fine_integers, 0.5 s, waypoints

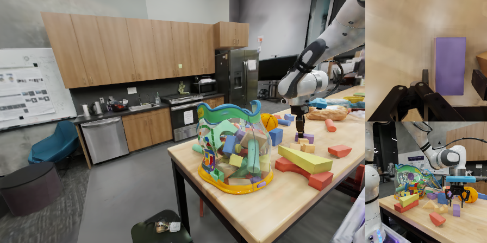R 333 -341 41, -18 -5 -98, -30 95 1, 60. Camera 55 550 400, 82 -49 -30, -54 -83 -10
33289,-34054,4082,4516,-29252,284,6009

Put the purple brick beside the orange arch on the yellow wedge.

33559,-34305,2835,4624,-29368,437,6069
